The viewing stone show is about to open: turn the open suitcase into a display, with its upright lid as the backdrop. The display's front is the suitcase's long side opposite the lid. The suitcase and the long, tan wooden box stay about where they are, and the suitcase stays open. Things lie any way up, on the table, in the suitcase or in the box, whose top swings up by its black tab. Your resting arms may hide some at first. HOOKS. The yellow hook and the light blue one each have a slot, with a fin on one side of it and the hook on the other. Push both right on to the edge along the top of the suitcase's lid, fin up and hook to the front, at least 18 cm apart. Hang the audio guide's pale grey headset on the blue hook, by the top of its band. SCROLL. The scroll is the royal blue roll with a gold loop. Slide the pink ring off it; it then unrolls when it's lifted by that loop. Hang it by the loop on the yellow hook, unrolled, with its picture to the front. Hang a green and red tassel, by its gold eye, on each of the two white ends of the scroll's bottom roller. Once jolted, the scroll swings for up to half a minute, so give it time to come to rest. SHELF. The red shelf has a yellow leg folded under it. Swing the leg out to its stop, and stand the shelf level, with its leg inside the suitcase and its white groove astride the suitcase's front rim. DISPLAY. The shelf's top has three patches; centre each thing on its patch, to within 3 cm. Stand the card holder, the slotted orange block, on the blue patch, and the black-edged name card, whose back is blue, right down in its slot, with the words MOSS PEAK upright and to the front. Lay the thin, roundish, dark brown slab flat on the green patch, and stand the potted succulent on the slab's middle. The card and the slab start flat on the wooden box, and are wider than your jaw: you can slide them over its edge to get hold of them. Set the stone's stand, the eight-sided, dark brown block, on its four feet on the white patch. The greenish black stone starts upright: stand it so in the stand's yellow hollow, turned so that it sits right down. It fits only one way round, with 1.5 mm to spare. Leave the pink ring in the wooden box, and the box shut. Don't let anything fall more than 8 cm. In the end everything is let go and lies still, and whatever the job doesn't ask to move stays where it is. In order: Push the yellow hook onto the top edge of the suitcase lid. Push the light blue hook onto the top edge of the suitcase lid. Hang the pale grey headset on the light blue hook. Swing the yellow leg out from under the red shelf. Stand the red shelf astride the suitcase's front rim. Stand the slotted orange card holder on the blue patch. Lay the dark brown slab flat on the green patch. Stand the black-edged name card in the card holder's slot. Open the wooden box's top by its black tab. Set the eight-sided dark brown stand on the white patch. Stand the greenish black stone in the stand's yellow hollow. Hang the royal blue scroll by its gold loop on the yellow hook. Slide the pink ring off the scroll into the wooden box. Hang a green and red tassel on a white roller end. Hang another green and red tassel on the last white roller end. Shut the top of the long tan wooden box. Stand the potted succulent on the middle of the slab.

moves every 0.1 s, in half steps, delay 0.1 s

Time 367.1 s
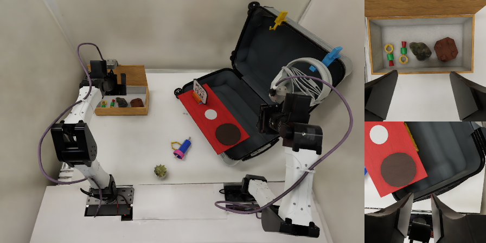C559 R578661346496571570600500506029 L419692407500573569600499502086

L491556455474496499500
L491552457475496500500
L491552457475496500500
L492550461477496499500
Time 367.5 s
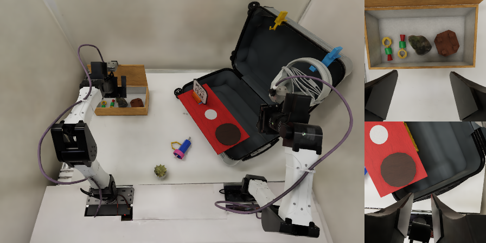C559 R578661346496571570600500506029 L419694405500576565600499502086

L492546465479496500500
L491542468481496499500
L490540471482496501500
L491538473482496501500
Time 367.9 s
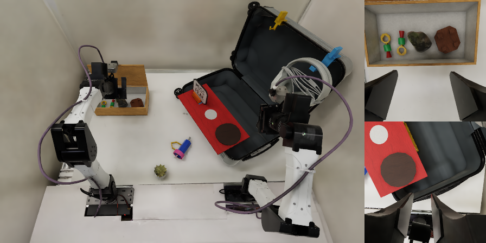C559 R578661346496571570600500506029 L419695404500577564600499502086

L491538473484496500500
L491534475484496500500
L493528483488496500500
L496514493494498501500
